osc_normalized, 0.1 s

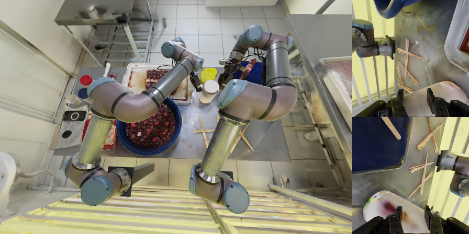R 587 -302 123, -76 39 -52, -60 -9 80, 43. L 567 -172 123, -74 -49 -46, 49 8 -87, 44. Camera 166 -49 812, 30 3 -95, 4 -100 -2

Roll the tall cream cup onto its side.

[-0.002, 0.004, 0.000, 0.000, 0.000, 0.000, 0.00, 0.001, -0.005, -0.001, 0.000, 0.000, 0.000, 0.01]
